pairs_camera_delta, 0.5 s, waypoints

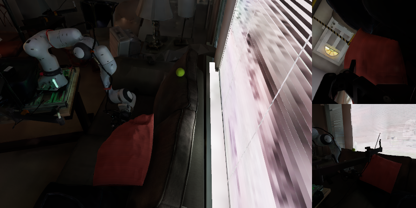R -246 198 1254, -16 77 -62, 84 44 32, 89. Camera 1218, 0 -73 -68

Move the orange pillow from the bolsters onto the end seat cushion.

position x=+1 y=+4 z=-2 rotation rx=+0.4 ry=-0.3 rz=-0.4 grip=-40
